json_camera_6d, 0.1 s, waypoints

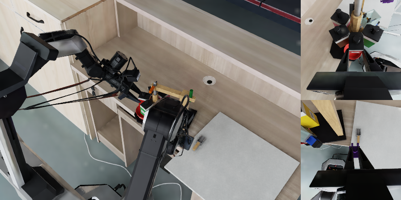R 126 138 1132, 40 7 91, 83 40 -40, 12. L -44 -10 1261, 76 57 30, -29 72 -63, 34. Camera 1073, 0 -66 -75
{"right": {"position": [0.126, 0.138, 1.132], "rotation": [0.389, -0.916, -0.101, 0.828, 0.395, -0.398], "gripper": 0.012}, "left": {"position": [-0.044, -0.010, 1.261], "rotation": [0.574, -0.390, -0.720, -0.295, 0.722, -0.626], "gripper": 0.034}}

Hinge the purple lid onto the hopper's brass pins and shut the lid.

{"right": {"position": [0.104, 0.087, 1.122], "rotation": [0.236, -0.970, -0.055, 0.934, 0.242, -0.262], "gripper": 0.000}, "left": {"position": [-0.044, -0.011, 1.261], "rotation": [0.567, -0.392, -0.725, -0.305, 0.718, -0.626], "gripper": 0.000}}
